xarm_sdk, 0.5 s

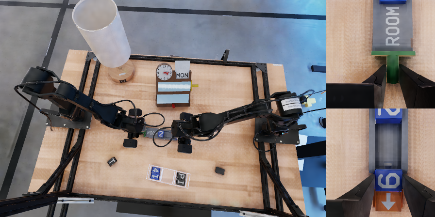R -57 -38 24, 1 35 -93, 100 -2 0, 31. L -51 149 16, -1 -42 -91, -100 3 -1, 14. Camera -241 29 905, 34 2 -94, 7 -100 0
right.set_servo_cartesian([-56.9, -38.4, 24.2, -180.0, -20.8, 88.7])
right.set_gripper_position(330)
left.set_servo_cartesian([-51.1, 149.3, 15.9, -179.4, -24.5, -92.1])
left.set_gripper_position(148)

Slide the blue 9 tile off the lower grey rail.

right.set_servo_cartesian([-56.9, -61.8, 23.7, -180.1, -20.6, 88.5])
right.set_gripper_position(0)
left.set_servo_cartesian([-51.2, 149.4, 15.9, -179.5, -24.5, -92.1])
left.set_gripper_position(0)
